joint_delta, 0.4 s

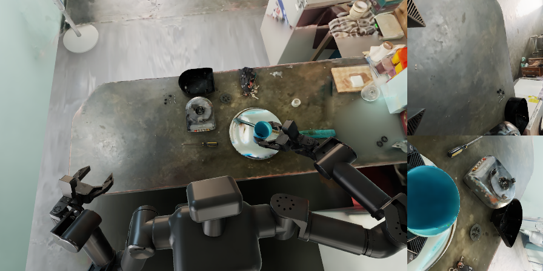R joints -58 -117 66 -141 -79 15 20, 365 -259 126, 54 58 -61, 73 -68 1, 72. L joints 26 25 74 -151 7 73 -87, 267 441 137, 74 -32 -59, -38 -93 2, 103. Camera 52 13 1136, 30 -2 -95, -10 -99 -2

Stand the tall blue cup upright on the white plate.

R523529556509548459471459
